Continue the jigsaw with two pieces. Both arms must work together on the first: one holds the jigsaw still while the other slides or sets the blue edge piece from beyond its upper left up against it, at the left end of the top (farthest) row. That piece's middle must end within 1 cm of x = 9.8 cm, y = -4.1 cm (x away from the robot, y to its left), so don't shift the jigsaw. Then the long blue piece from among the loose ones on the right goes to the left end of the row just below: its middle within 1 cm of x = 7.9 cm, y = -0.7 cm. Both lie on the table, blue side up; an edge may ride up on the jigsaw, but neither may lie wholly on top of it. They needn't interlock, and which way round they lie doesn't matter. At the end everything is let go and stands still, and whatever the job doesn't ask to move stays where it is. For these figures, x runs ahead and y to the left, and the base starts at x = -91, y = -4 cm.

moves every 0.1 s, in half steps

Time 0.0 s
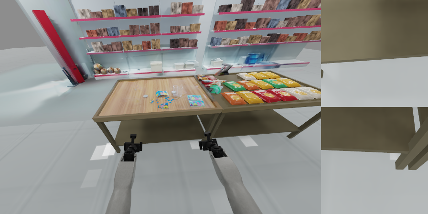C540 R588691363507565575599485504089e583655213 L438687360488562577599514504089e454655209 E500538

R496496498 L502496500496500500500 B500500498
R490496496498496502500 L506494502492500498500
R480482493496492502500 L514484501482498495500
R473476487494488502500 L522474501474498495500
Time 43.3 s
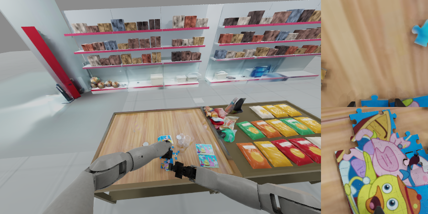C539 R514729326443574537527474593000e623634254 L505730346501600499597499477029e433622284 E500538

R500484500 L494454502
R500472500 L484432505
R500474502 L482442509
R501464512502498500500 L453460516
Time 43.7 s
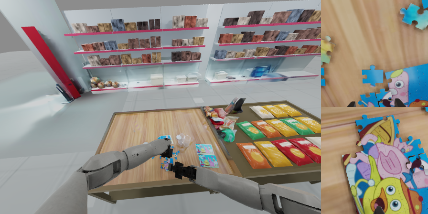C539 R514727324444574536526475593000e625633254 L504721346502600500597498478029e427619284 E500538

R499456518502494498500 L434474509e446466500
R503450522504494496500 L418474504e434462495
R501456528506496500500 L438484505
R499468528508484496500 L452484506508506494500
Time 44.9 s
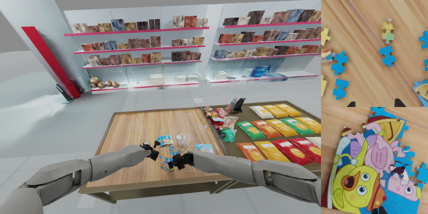C539 R516721333449585512467468589002e623621275 L482714344528593524582490444029e395608269 E500538

R494476550511466488505e474482539 L463498476521524485500e451494442
R492480542509464486505 L464488488523524483500e457500438
R494482538509464486505 L467492484523522483500
R490478542511464488505 L463504468521524485500
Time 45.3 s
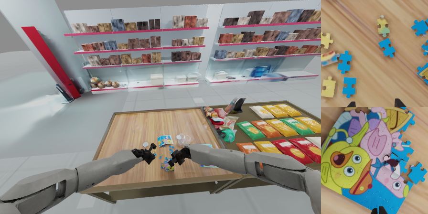C539 R517721338457590504443469576002e618618282 L476712341545583532570491429029e387607260 E500538

R492476544511464488505e471488529 L467498475521524485500
R494478544511464486505e467494525 L467488484523524483500e472498451
R490482540509466488505 L466486490523524483500e478504451
R493490526507464486506 L467496483521522483500
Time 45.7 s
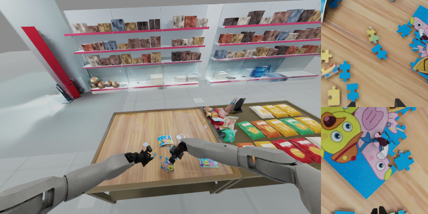C539 R517720344466594499423473558002e613617287 L473709339561571536554496416029e383606253 E500538

R493486532509464486506 L465510468517520487500
R490478542509464488505e465494520 L475504481512514493500
R490474548511464488500e463500516 L482496493508510496500
R488482538509466488500 L492494502504504498500e499504488
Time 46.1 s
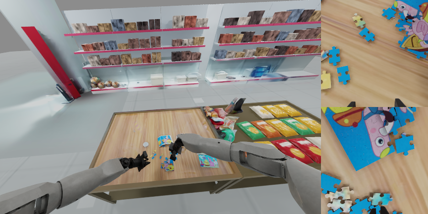C539 R518718351476597497409479535004e606615292 L469711334568565534546498411029e380606249 E500538

R493492522505464486500 L498492506e501506488
R493490526507462486500 L498496502
R492484534509462486500e463500512 L499508488
R490476544511464488500e464502508 L498506492
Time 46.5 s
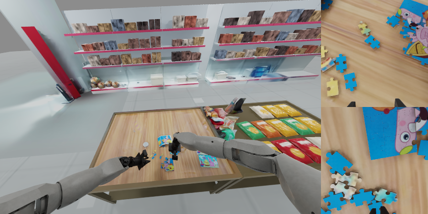C539 R519718355489599497401489509004e599615295 L469710336568564535546499411029e381607248 E500538

R490484534507466488500
R493496516505466486500 L498496502
R491494520507466488500 L500496500
R489496522504476494500e472504503 L500496500
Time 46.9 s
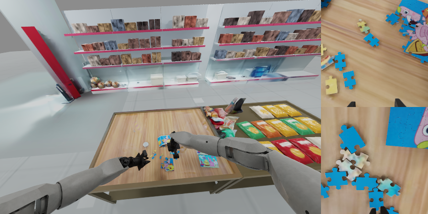C539 R519720358499600498401499486004e594614297 L468710335568564535546499411029e381607248 E500538

R489498526504488498500e474510497
R493508516
R496510500
R496510494
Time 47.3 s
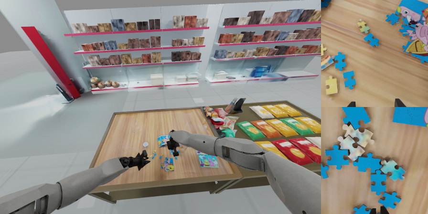C539 R519720362500600500401500483004e590616297 L468710335568564535546499411029e381607248 E500538

R492506500
R492508502
R492510500
R492506498
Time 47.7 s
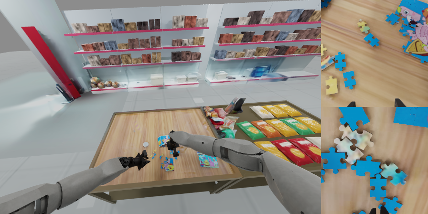C539 R519723362500600500401500484004e589616297 L468710336568564535546499411029e381607248 E500538

R492500498
R494496498e496504494
R494494500e498504494
R494496498
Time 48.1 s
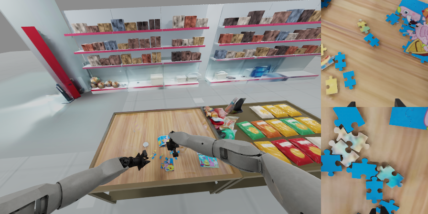C539 R518723362499600500401499483004e588617296 L468710335568564535546499411029e381607248 E500538

R498496500
R498494502
R498494502
R500494502
R500496502
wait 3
R502510498500498498500
R504520498
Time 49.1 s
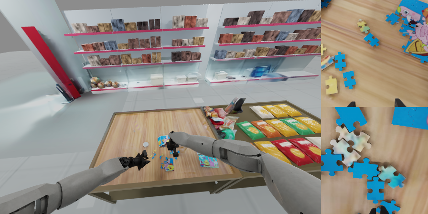C539 R519724362500600500402500482004e588618296 L468710335568564535546499411029e381607248 E500538

R502518498
R500516494
R500514496
R500514498
